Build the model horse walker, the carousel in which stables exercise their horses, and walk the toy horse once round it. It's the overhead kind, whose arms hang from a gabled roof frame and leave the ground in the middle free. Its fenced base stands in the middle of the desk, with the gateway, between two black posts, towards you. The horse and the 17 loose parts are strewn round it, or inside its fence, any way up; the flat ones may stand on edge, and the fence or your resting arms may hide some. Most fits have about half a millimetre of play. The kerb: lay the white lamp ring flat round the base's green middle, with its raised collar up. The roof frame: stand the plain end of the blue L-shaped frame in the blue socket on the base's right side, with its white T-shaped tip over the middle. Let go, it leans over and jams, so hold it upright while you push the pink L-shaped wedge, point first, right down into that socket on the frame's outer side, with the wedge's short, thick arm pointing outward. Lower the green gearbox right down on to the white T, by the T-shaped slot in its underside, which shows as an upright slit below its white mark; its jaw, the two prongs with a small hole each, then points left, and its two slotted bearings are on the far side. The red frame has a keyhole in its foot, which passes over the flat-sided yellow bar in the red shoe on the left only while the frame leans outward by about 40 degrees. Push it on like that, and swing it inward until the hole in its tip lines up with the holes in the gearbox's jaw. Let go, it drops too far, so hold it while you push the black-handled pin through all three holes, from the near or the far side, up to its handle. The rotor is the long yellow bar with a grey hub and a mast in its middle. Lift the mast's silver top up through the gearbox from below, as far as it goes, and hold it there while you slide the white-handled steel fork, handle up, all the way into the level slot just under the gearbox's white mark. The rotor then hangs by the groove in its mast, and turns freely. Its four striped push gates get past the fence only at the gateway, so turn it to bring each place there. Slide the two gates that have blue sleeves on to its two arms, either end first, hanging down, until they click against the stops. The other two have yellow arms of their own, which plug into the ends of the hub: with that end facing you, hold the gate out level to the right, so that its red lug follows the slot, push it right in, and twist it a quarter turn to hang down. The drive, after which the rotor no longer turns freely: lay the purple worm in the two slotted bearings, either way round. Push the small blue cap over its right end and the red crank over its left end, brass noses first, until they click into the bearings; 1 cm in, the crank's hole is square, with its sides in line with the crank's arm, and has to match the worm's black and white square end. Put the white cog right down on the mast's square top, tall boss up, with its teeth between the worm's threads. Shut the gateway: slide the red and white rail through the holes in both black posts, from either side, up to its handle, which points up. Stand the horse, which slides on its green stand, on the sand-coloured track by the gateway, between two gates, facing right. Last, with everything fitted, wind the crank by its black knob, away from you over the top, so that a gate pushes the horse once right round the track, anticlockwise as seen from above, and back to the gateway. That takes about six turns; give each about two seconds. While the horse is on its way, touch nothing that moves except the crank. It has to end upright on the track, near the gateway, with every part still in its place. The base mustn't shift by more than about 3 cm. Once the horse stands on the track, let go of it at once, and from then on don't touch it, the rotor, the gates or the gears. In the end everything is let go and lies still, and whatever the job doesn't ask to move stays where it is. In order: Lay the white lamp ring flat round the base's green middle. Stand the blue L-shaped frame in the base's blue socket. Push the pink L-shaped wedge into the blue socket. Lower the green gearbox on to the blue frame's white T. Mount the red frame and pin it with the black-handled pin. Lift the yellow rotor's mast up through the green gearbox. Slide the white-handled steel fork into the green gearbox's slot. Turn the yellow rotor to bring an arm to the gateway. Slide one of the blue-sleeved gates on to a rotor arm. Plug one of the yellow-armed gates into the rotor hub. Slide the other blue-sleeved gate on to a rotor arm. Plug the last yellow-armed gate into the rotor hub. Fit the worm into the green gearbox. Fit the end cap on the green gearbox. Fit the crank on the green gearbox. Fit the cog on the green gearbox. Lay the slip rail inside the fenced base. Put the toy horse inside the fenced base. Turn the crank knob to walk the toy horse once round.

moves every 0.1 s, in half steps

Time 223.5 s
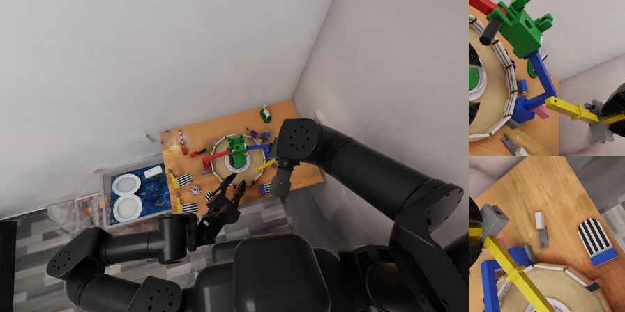C572 R536680311516595527404508529018e567575238 L501699293548537580572535440033e389669225

L549442472481516471500e492464505
L541440477486514474500e492466502
L530446483488510478500e494472498
L520460487492506483500e496480500
L510474495497502491500e497488498
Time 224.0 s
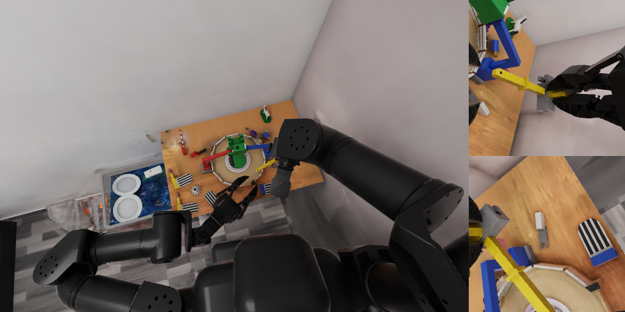C572 R536680311516595527404508529018e567575238 L510687287563535570571512430033e388663226

L502492497e498494499
L500496500
hold
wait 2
L500502504500502500500e500498500
L501508513497506505500e502490511
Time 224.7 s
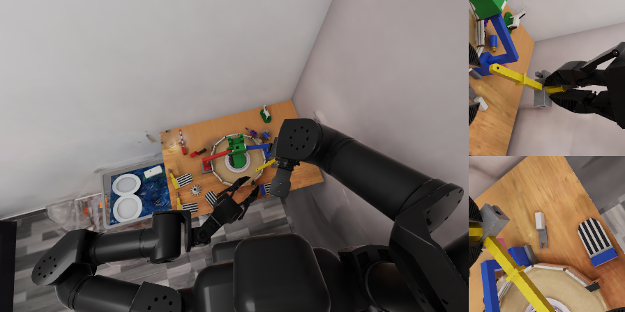C572 R536680311516595527404508529018e567575238 L511687287564536568569511429033e388661227

L499516528492508512500e504480527
L501514539489512514500e510468540
L501506543485514516500e511456545
L498492544485514516500e515444547
L498474539484514514500e516434541
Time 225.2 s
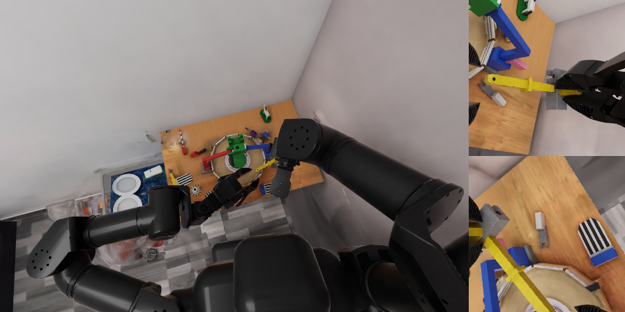C572 R536680311516595527404508529018e567575238 L512689294567553552558507419033e391652236

L498462529482514512500e518428535
L497452519484512511500e518430528
L498448511486510507500e517436518
L500454507490508505500e514448511
L498470506494504501500e508468505
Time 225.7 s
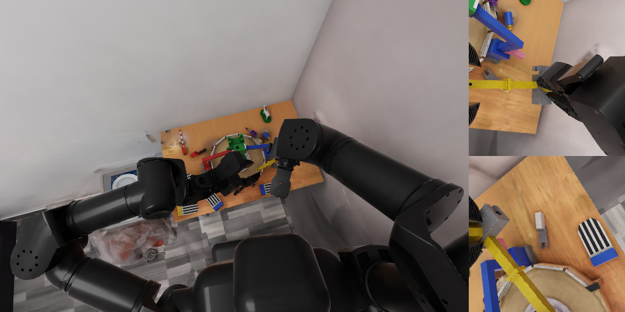C572 R536680311516595527404508529018e567575238 L512679296567564537549499413033e395637242

L498488503e503488499
hold
hold
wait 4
L518518512e514504523
L555552529e539516561
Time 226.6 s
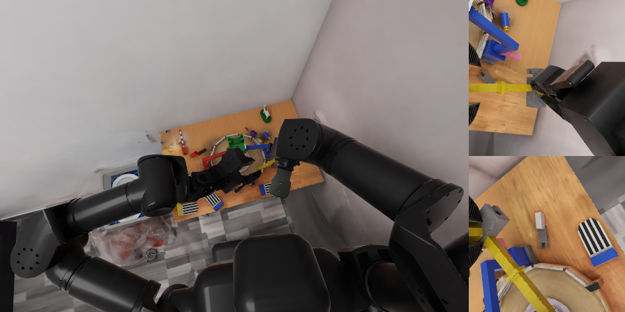C572 R536680311516595527404508529018e567575238 L515680299568564537549499413033e396636244

L566566526e547524571
L538542508e527516539
L509512501
hold
hold
hold
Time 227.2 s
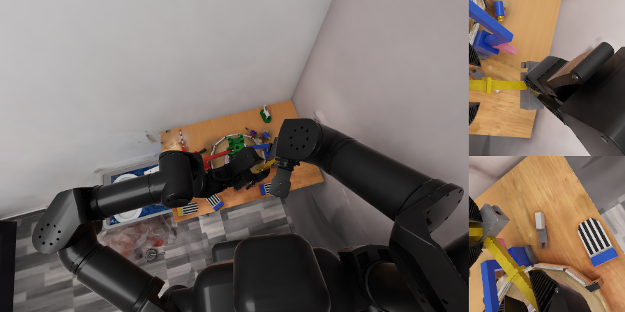C572 R536680311516595527404508529018e567575238 L521687301568564536548498412033e401639252

L502502501500502500467
L500502500500502500467
L500500500500500500477
L500500500500500500491
L500502500499500502491
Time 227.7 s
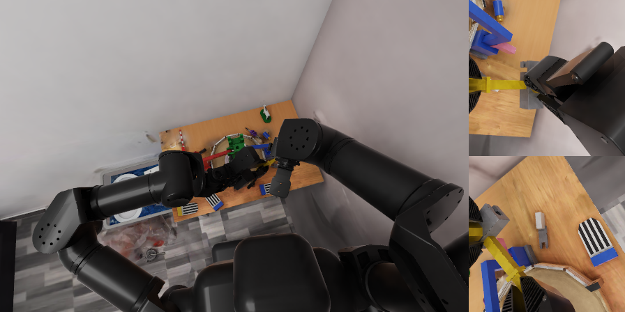C572 R536680311516595527404508529018e567575238 L521687301568564535548498412010e401639252

L500502500499500502491
hold
hold
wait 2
R500500500500500500514
R500500500500500500512
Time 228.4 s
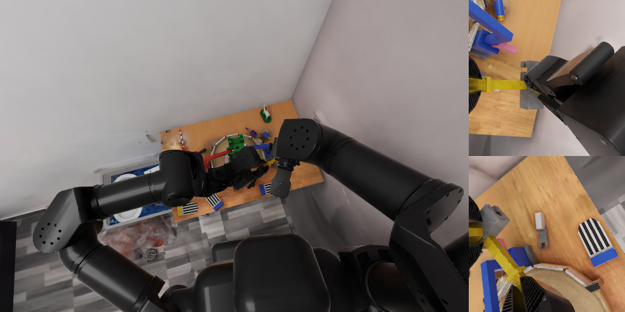C572 R536680311516595527404508529019e567575238 L521687301568565535548498412010e402639252

R500500500500500500510
hold
hold
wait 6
R496478495e508498488
R489438484e519492467
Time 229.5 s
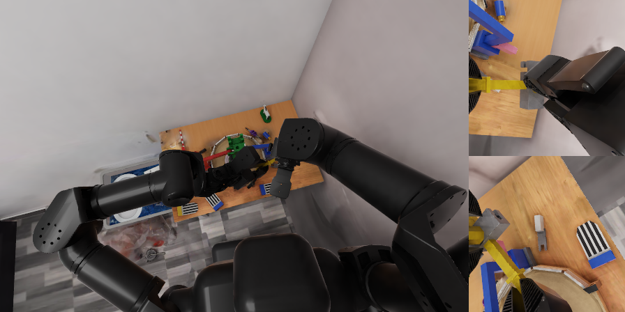C572 R536677309517595526405509529029e568574237 L521687301568565535548498412010e402639252

R484424485e521492461
R489456495e510496478
R496490500
hold
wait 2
L493492481501498503491e495486490
